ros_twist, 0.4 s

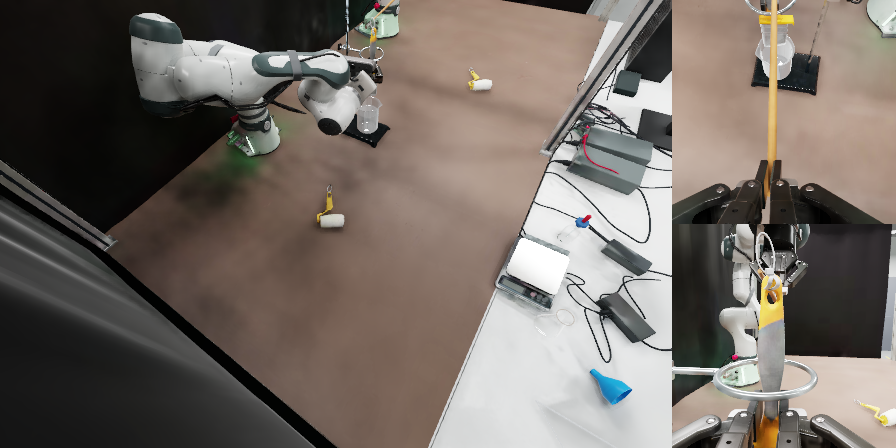R 343 -243 294, -18 98 0, 98 18 -1, 17. L 291 12 403, 3 -33 -94, -99 -16 3, 6. Camera 844 -1138 868, -35 42 -84, 83 56 -6

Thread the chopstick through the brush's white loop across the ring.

right_twist: {linear: {x: 0.000, y: 0.000, z: 0.000}, angular: {x: 0.00, y: 0.00, z: 0.00}}
right_gripper: {position: 0.000}
left_twist: {linear: {x: 0.003, y: -0.028, z: -0.002}, angular: {x: -0.02, y: 0.01, z: 0.00}}
left_gripper: {position: 0.000}
